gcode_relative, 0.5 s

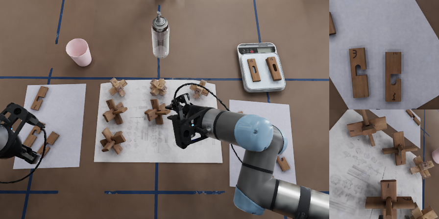R 437 -49 85, 41 58 -71, 78 18 59, 32. L 312 377 64, -1 0 -100, -49 -87 0, 46. Camera 182 -25 809, 34 -1 -94, 0 -100 1

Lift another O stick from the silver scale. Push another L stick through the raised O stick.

T1 G91 G1 X60.9 Y-133.1 Z28.8 A-7.0 B23.7 C-31.8 S41.6
T2 G91 G1 X0.0 Y0.0 Z0.0 A0.0 B0.0 C0.0 S46.2
